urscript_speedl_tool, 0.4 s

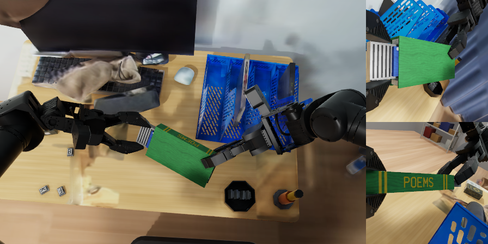R 69 855 198, -80 55 -24, 36 76 53, 34. L -109 878 274, 89 46 -2, -34 64 -69, 64. Camera 1071, 0 94 34, 100 0 0

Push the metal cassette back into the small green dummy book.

speedl(in_tool([-0.007, 0.000, -0.005, 0.00, 0.00, 0.00]), a=5) # right
rq_move(255) # right
speedl(in_tool([0.001, 0.001, 0.000, 0.00, 0.00, 0.00]), a=5) # left
rq_move(201) # left
